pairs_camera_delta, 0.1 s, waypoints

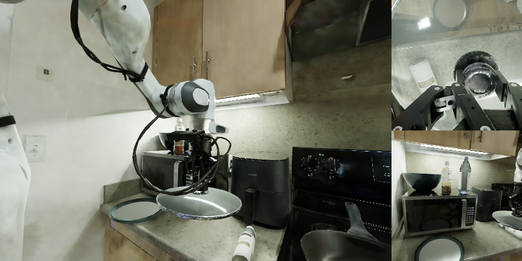R 14 181 514, -3 100 -8, -72 3 70, 41. Camera 377, 2 -100 5

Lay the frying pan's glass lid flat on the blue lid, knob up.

position x=-53 y=-11 z=+42 rotation rx=+1.6 ry=+1.7 rz=-1.0 grip=-40
